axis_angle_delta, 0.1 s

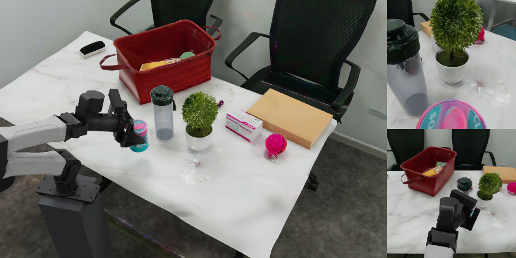R 189 186 114, 80 49 -35, 52 -85 0, 64. Camera 592 -787 1120, -16 71 -69, 98 22 0

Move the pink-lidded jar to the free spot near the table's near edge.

position: -1.6 -1.2 -2.8; rotation: -0.04 0.02 -1.00 12.5; gripper: 3.0
